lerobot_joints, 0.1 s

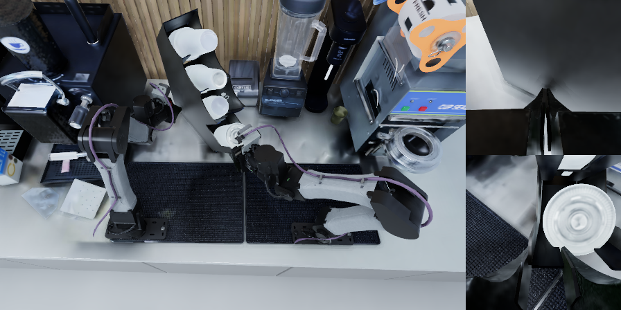R joints 60 71 29 25 20 4, 231 -14 152, 74 61 -27, 64 -77 2, 35. L joints -1 114 46 51 27 -2, 480 224 59, 84 -47 -26, -44 -88 15, 0. Camera -200 -10 892, 49 1 -87, 3 -100 1
{"right_j1.pos": 60.4, "right_j2.pos": 71.0, "right_j3.pos": 29.2, "right_j4.pos": 25.2, "right_j5.pos": 20.0, "right_j6.pos": 4.5, "right_grip.pos": 40, "left_j1.pos": -0.9, "left_j2.pos": 114.4, "left_j3.pos": 46.4, "left_j4.pos": 51.2, "left_j5.pos": 27.3, "left_j6.pos": -1.5, "left_grip.pos": 0}

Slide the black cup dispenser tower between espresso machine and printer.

{"right_j1.pos": 67.5, "right_j2.pos": 77.8, "right_j3.pos": 35.9, "right_j4.pos": 27.6, "right_j5.pos": 28.0, "right_j6.pos": 8.8, "right_grip.pos": 0, "left_j1.pos": -0.4, "left_j2.pos": 118.1, "left_j3.pos": 53.8, "left_j4.pos": 47.9, "left_j5.pos": 35.7, "left_j6.pos": -3.4, "left_grip.pos": 0}
